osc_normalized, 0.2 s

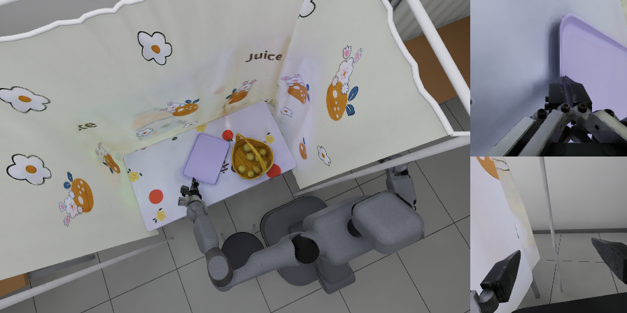R 418 -328 233, 93 26 -26, 27 -96 0, 88. L 529 576 25, 70 -7 -71, 57 -53 62, 5. Camera 233 404 1470, 22 -8 -97, -40 -92 -1

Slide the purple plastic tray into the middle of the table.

[0.000, 0.000, 0.000, 0.000, 0.000, 0.000, -1.00, 0.049, -0.073, -0.023, 0.000, 0.000, 0.000, 1.00]
